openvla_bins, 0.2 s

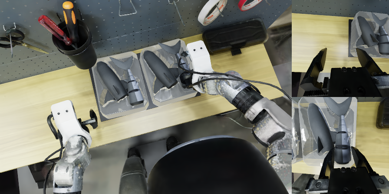R 135 -65 792, -23 -21 95, 93 -32 16, 42. L -195 54 716, -21 -46 86, 95 -29 8, 74. Camera 839, 0 -21 -98

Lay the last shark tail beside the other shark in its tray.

129 130 131 124 129 127 0 128 128 128 128 128 128 231
